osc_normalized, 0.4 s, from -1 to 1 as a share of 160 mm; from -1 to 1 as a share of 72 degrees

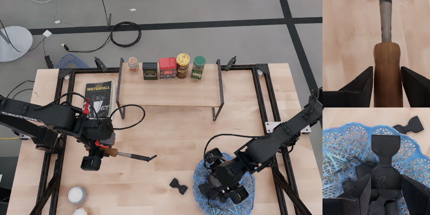R -172 -167 107, -19 38 -90, 88 48 1, 32. L -64 213 156, -15 -34 -93, -98 14 11, 30. Camera -306 22 1033, 42 0 -91, -2 -100 0

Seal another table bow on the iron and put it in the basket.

[-0.111, -0.371, -0.305, -0.032, -0.008, 0.233, 0.47, 0.000, 0.000, 0.000, 0.000, 0.000, 0.000, 1.00]
